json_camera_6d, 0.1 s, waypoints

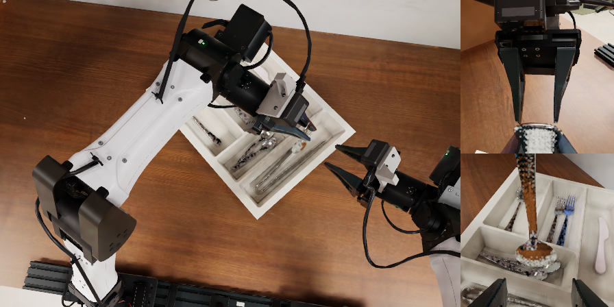R 198 8 551, -75 -46 48, 56 -82 9, 38. L 127 -37 495, 83 52 18, -52 85 -6, 17. Camera 747, 0 -27 -96
{"right": {"position": [0.198, 0.008, 0.551], "rotation": [-0.350, -0.341, -0.873, 0.564, -0.820, 0.094], "gripper": 0.038}, "left": {"position": [0.127, -0.037, 0.495], "rotation": [0.181, 0.043, -0.983, -0.520, 0.852, -0.058], "gripper": 0.017}}

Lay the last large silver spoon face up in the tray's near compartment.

{"right": {"position": [0.216, 0.005, 0.537], "rotation": [-0.364, -0.382, -0.849, 0.612, -0.785, 0.091], "gripper": 0.039}, "left": {"position": [0.110, -0.046, 0.518], "rotation": [0.260, 0.204, -0.944, -0.524, 0.851, 0.040], "gripper": 0.000}}
